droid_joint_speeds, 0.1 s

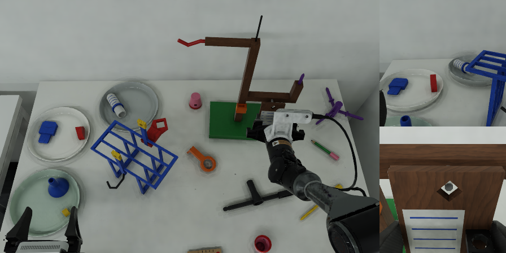R joints 19 103 -48 41 -29 -25, 461 -216 121, 89 -5 -45, -6 -100 -1, 61. L joints -2 -1 0 5 9 -7, 185 298 199, 100 1 -8, 1 -100 -2, 89. Camera -12 5 912, 50 0 -87, 0 -100 0

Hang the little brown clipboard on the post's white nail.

[-0.01, 0.07, -0.02, -0.12, -0.13, 0.10, 0.43, 0.00, 0.00, 0.00, 0.00, 0.00, 0.00, 0.00]
